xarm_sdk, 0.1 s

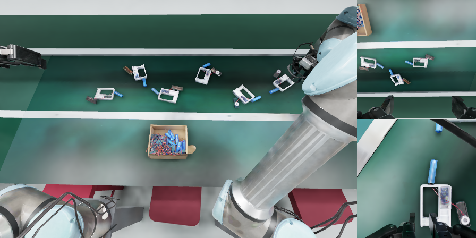R 634 -534 63, 0 0 -100, 80 59 0, 25. L 370 369 424, 47 0 -88, -1 100 0, 88. Camera 79 -25 766, 42 4 -91, 5 -100 -2
right.set_servo_cartesian([634.3, -533.7, 63.0, 179.9, -0.2, 126.4])
right.set_gripper_position(244)
left.set_servo_cartesian([369.6, 368.9, 423.7, -180.0, 28.2, -179.7])
left.set_gripper_position(849)

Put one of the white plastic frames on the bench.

right.set_servo_cartesian([632.0, -525.4, 29.4, 180.0, -0.3, 126.4])
right.set_gripper_position(245)
